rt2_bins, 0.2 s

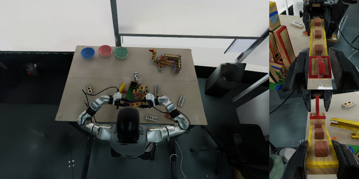R 222 -56 193, -6 95 -31, 99 2 -13, 31. L 221 22 211, 1 -98 -20, -99 -3 11, 27. Camera -180 -18 1139, 48 0 -88, 4 -100 2

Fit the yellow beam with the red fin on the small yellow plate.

0 128 128 128 128 128 128 255 128 129 127 129 129 127 167
